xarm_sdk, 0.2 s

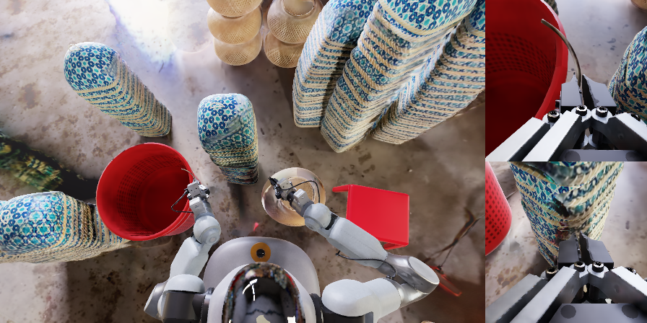R 438 -32 399, 61 58 -53, 67 -74 -5, 4. L 413 305 452, 74 37 -56, 44 -90 -1, 5. Camera 177 12 1507, 29 7 -95, 4 -100 -6
right.set_servo_cartesian([438.4, -32.5, 399.0, -174.4, -57.8, 37.1])
right.set_gripper_position(34)
left.set_servo_cartesian([412.6, 304.9, 451.5, -179.2, -56.3, 25.5])
left.set_gripper_position(45)

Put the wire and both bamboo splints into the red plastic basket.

right.set_servo_cartesian([424.8, -46.5, 382.1, -169.3, -54.2, 32.4])
right.set_gripper_position(138)
left.set_servo_cartesian([415.3, 334.6, 463.2, -180.0, -57.1, 29.2])
left.set_gripper_position(0)
